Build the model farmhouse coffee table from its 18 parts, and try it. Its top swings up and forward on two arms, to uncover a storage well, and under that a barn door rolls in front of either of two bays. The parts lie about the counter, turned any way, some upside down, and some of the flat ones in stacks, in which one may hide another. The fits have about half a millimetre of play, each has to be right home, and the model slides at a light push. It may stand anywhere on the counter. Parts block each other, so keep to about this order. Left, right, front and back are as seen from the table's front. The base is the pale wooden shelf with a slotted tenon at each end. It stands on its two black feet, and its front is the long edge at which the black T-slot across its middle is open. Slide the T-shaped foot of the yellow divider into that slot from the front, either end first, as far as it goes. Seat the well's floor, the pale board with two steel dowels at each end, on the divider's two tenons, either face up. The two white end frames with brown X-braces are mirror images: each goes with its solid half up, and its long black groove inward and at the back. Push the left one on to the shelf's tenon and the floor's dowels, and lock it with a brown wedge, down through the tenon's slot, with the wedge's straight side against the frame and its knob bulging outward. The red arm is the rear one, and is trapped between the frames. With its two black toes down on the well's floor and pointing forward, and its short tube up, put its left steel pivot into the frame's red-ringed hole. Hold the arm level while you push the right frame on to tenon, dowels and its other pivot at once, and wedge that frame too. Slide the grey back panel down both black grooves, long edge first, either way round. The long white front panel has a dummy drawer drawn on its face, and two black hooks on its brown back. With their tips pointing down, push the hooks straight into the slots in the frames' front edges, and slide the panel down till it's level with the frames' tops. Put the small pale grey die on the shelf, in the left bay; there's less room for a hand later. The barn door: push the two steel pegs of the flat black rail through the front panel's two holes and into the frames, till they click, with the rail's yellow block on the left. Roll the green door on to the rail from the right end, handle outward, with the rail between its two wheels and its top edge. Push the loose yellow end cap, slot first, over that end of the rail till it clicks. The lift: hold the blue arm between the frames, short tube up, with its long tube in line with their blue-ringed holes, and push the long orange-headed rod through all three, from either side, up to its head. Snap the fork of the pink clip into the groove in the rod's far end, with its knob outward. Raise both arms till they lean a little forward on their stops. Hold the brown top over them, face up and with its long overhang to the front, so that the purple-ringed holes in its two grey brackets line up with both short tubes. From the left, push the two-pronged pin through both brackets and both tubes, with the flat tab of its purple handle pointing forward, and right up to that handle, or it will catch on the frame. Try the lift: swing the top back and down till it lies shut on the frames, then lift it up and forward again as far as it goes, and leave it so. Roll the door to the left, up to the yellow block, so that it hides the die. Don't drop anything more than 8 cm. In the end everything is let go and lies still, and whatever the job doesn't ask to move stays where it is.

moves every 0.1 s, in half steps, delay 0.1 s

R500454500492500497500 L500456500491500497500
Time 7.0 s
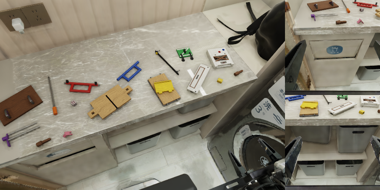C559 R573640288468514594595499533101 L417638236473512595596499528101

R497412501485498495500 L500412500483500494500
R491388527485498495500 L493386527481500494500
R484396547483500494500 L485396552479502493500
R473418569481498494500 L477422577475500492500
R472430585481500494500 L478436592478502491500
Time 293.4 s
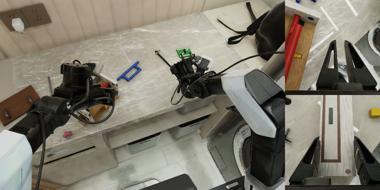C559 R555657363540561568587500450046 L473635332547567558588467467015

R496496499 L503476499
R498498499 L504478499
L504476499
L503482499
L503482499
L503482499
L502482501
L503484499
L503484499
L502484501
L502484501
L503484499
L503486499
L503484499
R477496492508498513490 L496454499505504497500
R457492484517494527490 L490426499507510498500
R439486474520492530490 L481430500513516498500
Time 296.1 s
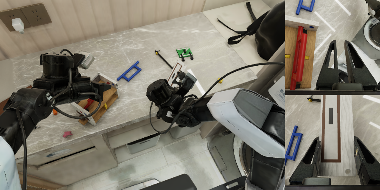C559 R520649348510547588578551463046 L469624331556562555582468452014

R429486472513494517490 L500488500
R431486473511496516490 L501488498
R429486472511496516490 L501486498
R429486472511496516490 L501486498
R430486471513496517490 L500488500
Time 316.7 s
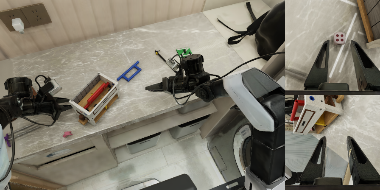C559 R501649344408537511539585537031 L425664337554569549567499426033

L511520504501502498500
L508510503
L504504501
L504502499
hold
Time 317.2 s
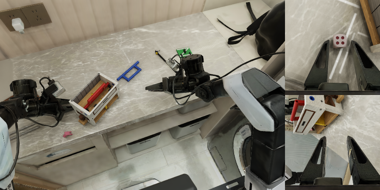C559 R501649344408537511539585537031 L426667338554569548567499426033

L504500501501500498467
L504500501501500498467
L503498499500500500482
L503500499500500500484
L503500499498502499485
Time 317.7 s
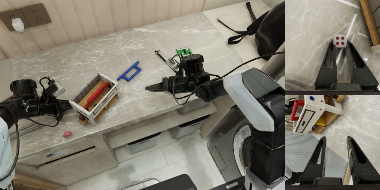C559 R501649344408537511539585537031 L427667338555568549567499426017

L504500499498502499484
L502490501
L501480503503500499490
L501462503
L502452501
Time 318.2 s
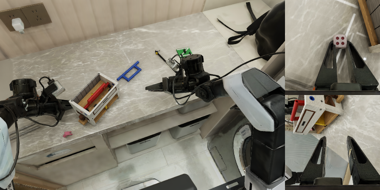C559 R501649344408537511539585537031 L427666337555569547567497425017

L501442503
L501442504
L501464503
L501484503
L502496501
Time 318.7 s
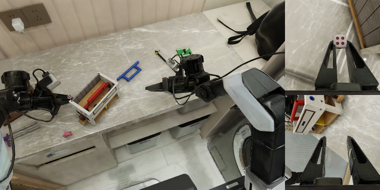C559 R501649344408537511539585537031 L427656338555568548567499425017

hold
hold
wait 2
R480490491512494502500 L508468496509506503490
R459478484526490504500 L512440496520514509490
R459478482523490506500 L514438496520514509490
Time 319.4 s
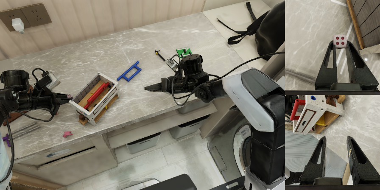C559 R498648343407536511537582544031 L427652337556567549563505423017

R456474481523492506500 L516434497521512507490
R447468481528492505500 L517434493523516508490
R451470477523490506500 L515444494519514506490
R448468479522490505500 L515444494521512507490
R442468479523492506500 L516446495522514509490
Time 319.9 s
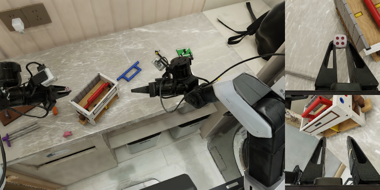C559 R486642338405530511531572562031 L431637337558561554553522418017

R442470477523490506500 L517448493521514507490
R442470477523490506500 L517454493521514507490
R440470478523490506500 L517456493522514509490
R442470477523490506500 L517460493519512506490
R442470477523490506500 L520464492521514507490
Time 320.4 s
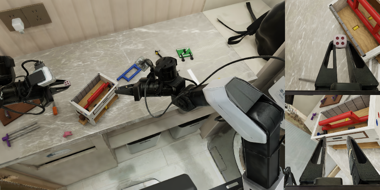C559 R472633332403524509522558578031 L435626335561555557541540418017

R440470478528490505500 L520464492524516510490
R450476479522492505500 L518470491519514506490
R452478480523490506500 L520472492523514508490
R449476481532488506500 L522474490528518511490
R466484487518492504500 L527476488530520512490
